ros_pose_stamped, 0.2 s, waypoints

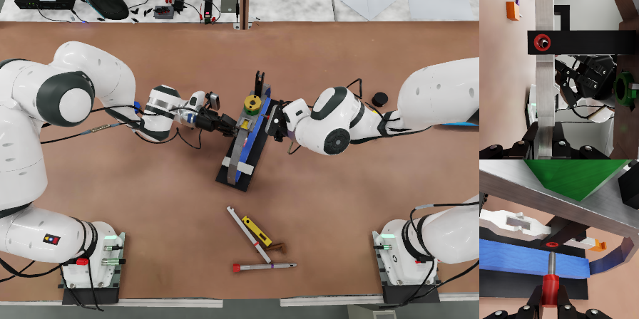R 406 -90 155, 59 32 -74, 80 -30 51, 16. L 355 13 152, -37 -93 2, 0 2 100, 17. Camera -88 36 1046, 36 0 -93, -1 -100 0
right_pose: {position: {x: 0.4060, y: -0.0905, z: 0.1548}, orientation: {x: 0.726, y: 0.586, z: 0.354, w: 0.065}}
right_gripper: {position: 0.0165}
left_pose: {position: {x: 0.3554, y: 0.0127, z: 0.1517}, orientation: {x: 0.688, y: -0.132, z: -0.133, w: 0.701}}
left_gripper: {position: 0.0165}

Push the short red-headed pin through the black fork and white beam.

right_pose: {position: {x: 0.4065, y: -0.0910, z: 0.1545}, orientation: {x: 0.728, y: 0.584, z: 0.354, w: 0.062}}
right_gripper: {position: 0.0000}
left_pose: {position: {x: 0.3551, y: 0.0128, z: 0.1515}, orientation: {x: 0.688, y: -0.132, z: -0.134, w: 0.701}}
left_gripper: {position: 0.0001}
